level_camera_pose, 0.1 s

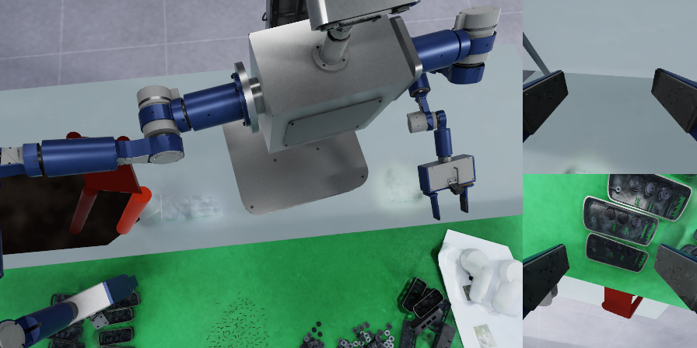R -344 721 -130, -2 100 3, -90 -1 -43, 86. L 611 945 72, 23 40 -89, -97 2 -25, 86. Base. Camera 773, 0 98 20, 100 0 0
R414680218498600503410499457086 L653736268523540411403502475086 B500500500

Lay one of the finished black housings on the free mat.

R415683218498600503406500465086
